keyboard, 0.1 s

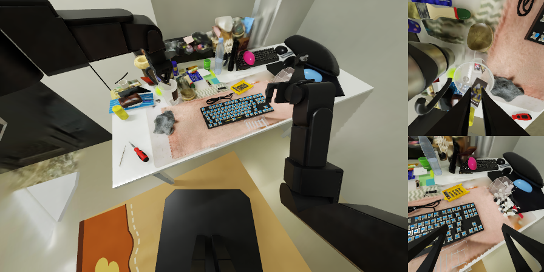R 303 301 384, 10 56 82, 99 -13 -3, 99. L -168 308 463, -2 99 14, 56 13 -82, 18. Base. Camera 447, 0 86 50, 100 0 0

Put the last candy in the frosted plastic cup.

L> d1 f4 w5 x18
